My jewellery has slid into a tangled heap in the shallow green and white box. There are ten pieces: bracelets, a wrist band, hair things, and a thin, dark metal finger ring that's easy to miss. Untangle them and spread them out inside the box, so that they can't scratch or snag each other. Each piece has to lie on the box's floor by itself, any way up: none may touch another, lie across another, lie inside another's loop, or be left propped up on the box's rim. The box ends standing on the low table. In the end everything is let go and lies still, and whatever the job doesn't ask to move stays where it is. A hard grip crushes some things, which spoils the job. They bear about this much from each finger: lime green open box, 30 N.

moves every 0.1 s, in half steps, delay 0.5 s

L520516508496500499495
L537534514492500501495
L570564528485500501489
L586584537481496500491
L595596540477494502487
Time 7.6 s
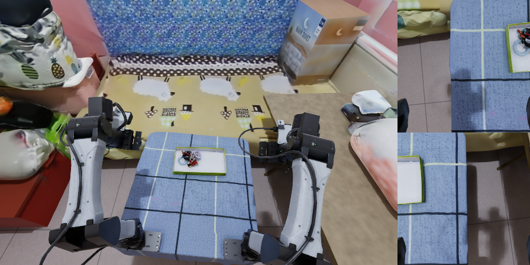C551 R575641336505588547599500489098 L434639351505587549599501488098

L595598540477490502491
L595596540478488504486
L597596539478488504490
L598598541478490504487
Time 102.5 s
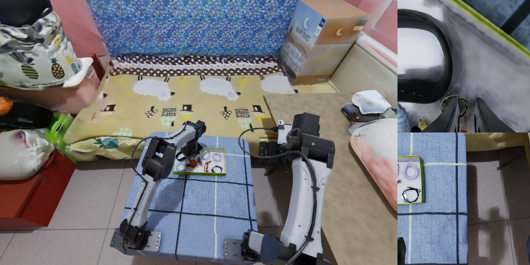C551 R575642336505588547599500489098 L495716377499600499585502553015

L509504524505502496500
L507504521505500496500
L507504521505500496500
L505504519506502498500
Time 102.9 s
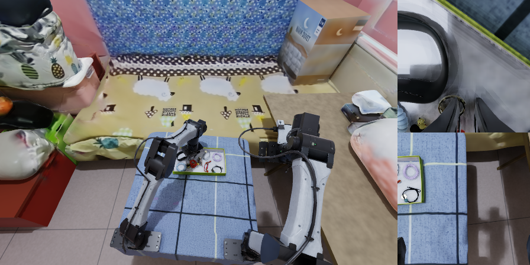C551 R575642336505588547599500489098 L495716378497600496585505553015

L505504519506502498500
L505504519506502498500
L507504519505500496500
L505504509505500496500
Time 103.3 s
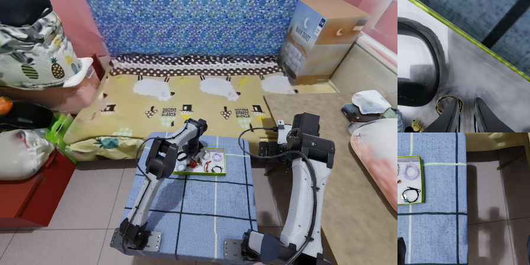C551 R575642336505588547599500489098 L496716379497600496585504553015

L504504499505500496500
L503504497
L504504499
L502504499502502499495
L502504499502502499495
L502504499502502499494
L501504497500502500495
L501504497500502500495
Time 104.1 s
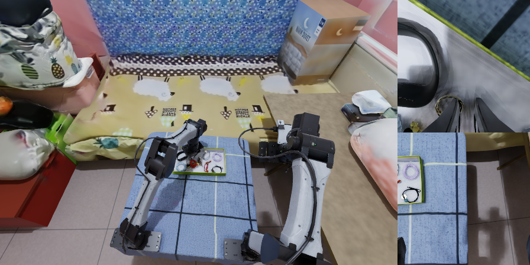C551 R575642336505588547599500489098 L496716379498600498585503553015

L504504499
L504504499
L504504499
L504504499502502499506
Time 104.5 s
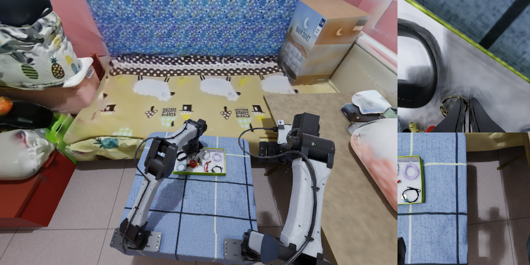C551 R575642336505588547599500489098 L496716379498600498585502553006

L505496502
L506488506502504499500
L511490513502514499500
L515492524504522499500
L514498522503520497500
L513502519505514496500
L512502517505510496500
L512502517505506496500
L512502517506506498500
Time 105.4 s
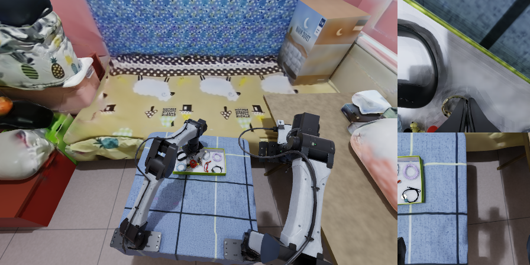C551 R575642336505588547599500489098 L496716379498600497585503552003

L510502516506506498500
L510502516506506498500
L512502515505506496500
L512502515505504496500
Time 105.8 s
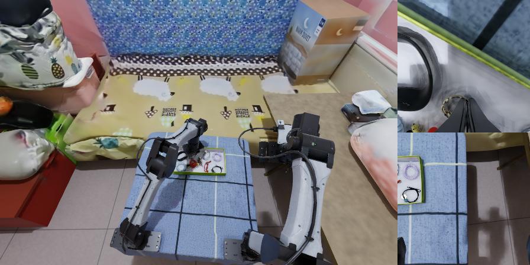C551 R575642336505588547599500489098 L496716380497600496588504548003

L512502515505504496500
L503500509505504496500
L495500504506504498500
L495500504506504498514
L497500503504504499510
L497500503502504499505
L497500503
L497500503
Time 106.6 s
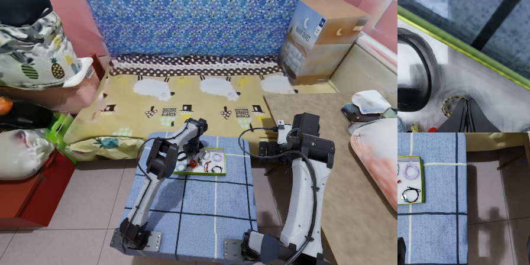C551 R575642336505588547599500489098 L496716380497600497588504547003

L497500503
L497490503
L497478503
L497466503
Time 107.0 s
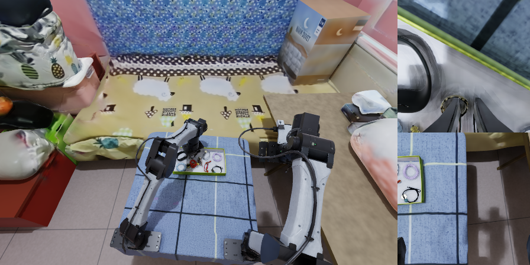C551 R575642336505588547599500489098 L496716380498600498588503547014

L498456507504504499500
L502456510506504498500
L507458521511504494500
L506464521511504494500
L505466519511504494500
L505466519511502494500
L504466518509502495500
L506466517509502495500
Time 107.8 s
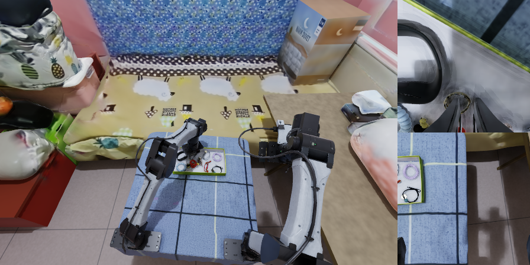C551 R575642336505588547599500489098 L495715379497600495588505547014

L505468515509502495500
L505476507506502498500
L504478505
L502478506
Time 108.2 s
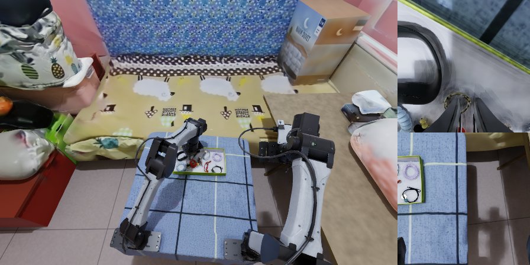C551 R575642336505588547599500489098 L495715379497600495589505546014

L501482504
L501488502
L500492500
hold
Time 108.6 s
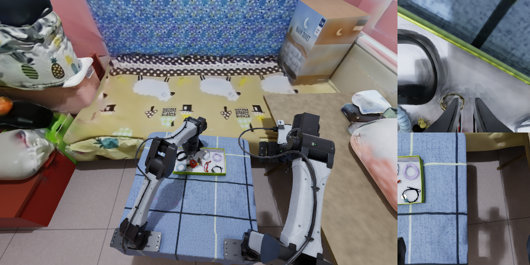C551 R575642336505588547599500489098 L496714381498600497589503545014

hold
hold
hold
L496482484
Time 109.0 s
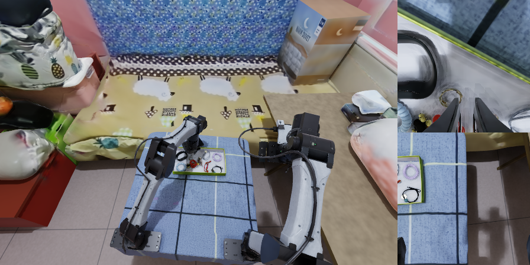C551 R575642336505588547599500489098 L496711381499600499589501545014

L494464470
L487468454500464500511
L484486444498428501511
L481512435494398502516
L481526430492384503511
L484530427490380502515
